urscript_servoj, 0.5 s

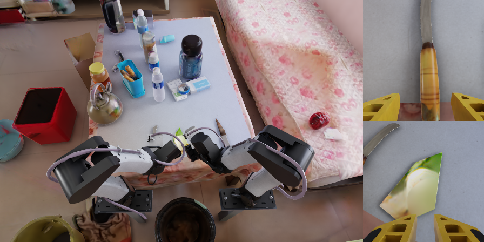R joints 49 87 16 27 13 10, 229 -23 69, 62 39 -68, 54 -84 1, 15. L joints -52 78 17 -12 -32 -50, 196 130 53, 59 13 -80, 8 -99 -10, 47. Camera -166 39 907, 53 -3 -85, -2 -100 2
servoj([0.8582, 1.5098, 0.2710, 0.4664, 0.2227, 0.1798]) # right
rq_move(215) # right
servoj([-0.9131, 1.3541, 0.3021, -0.2083, -0.5649, -0.8685]) # left
rq_move(127) # left

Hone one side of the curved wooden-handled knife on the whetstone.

rq_move(216) # right
servoj([-0.9785, 1.6151, 0.3611, -0.1570, -0.6626, -0.9355]) # left
rq_move(137) # left
